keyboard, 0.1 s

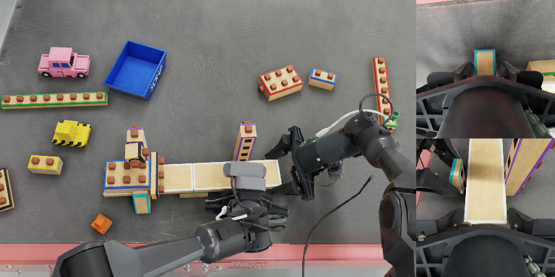R 175 802 337, -63 78 -5, -7 1 100, 63. L 104 812 275, 6 86 50, -100 2 8, 32. Camera 840, 3 88 47, 100 -3 0

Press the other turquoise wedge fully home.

R> x40 L> x32
